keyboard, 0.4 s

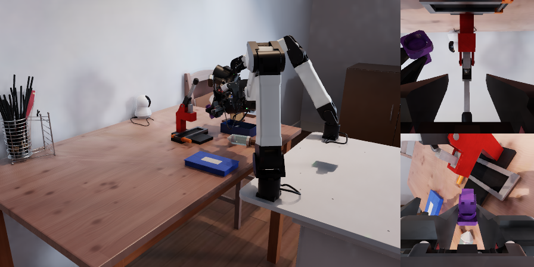R 57 384 1419, -51 65 -56, 5 68 74, 27. L 48 357 1313, -73 28 62, -65 0 -76, 47. Camera 502, 0 33 94, 100 -1 0

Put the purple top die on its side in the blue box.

R> d18 r8 k5 e11 l11 x27
